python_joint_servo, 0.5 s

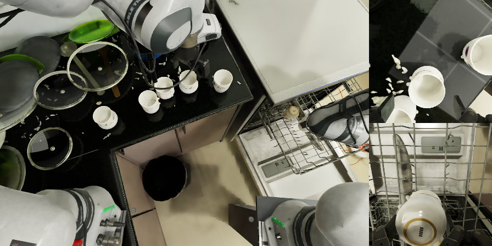R joints -37 67 2 -119 -20 191 138, 426 -528 -230, 13 3 -99, -41 91 -3, 73. L joints -9 17 -21 -131 10 146 -7, 458 40 99, -1 0 -100, -50 -86 1, 89. Camera 66 -2 718, 32 6 -94, 7 -100 -4
right.servo_j([-0.641, 1.166, 0.039, -2.075, -0.346, 3.340, 2.416])
right.gripper.move(0.073)
left.servo_j([-0.158, 0.301, -0.361, -2.284, 0.174, 2.552, -0.128])
left.gripper.move(0.089)

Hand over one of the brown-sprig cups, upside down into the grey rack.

right.servo_j([-0.687, 1.207, 0.068, -2.045, -0.368, 3.334, 2.413])
right.gripper.move(0.032)
left.servo_j([-0.156, 0.292, -0.361, -2.287, 0.173, 2.550, -0.130])
